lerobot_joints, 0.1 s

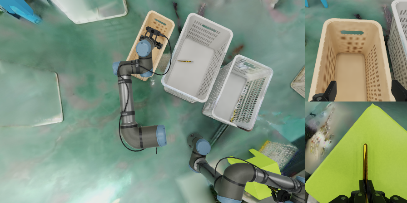R joints -187 -96 -82 -95 90 -165, -190 -781 334, 3 8 -100, 93 -38 0, 7. L joints -74 -98 -84 -58 75 25, 695 263 398, 54 -14 -83, -24 -97 1, 87. Camera 258 250 1434, 3 -5 -100, 17 -98 6
{"right_j1.pos": -186.5, "right_j2.pos": -96.4, "right_j3.pos": -82.3, "right_j4.pos": -95.1, "right_j5.pos": 90.1, "right_j6.pos": -164.8, "right_grip.pos": 8, "left_j1.pos": -74.3, "left_j2.pos": -98.3, "left_j3.pos": -84.4, "left_j4.pos": -58.5, "left_j5.pos": 74.9, "left_j6.pos": 24.9, "left_grip.pos": 99}

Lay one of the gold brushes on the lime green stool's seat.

{"right_j1.pos": -186.6, "right_j2.pos": -96.1, "right_j3.pos": -85.1, "right_j4.pos": -92.5, "right_j5.pos": 90.1, "right_j6.pos": -165.3, "right_grip.pos": 0, "left_j1.pos": -74.3, "left_j2.pos": -98.3, "left_j3.pos": -84.4, "left_j4.pos": -58.5, "left_j5.pos": 74.9, "left_j6.pos": 24.9, "left_grip.pos": 100}
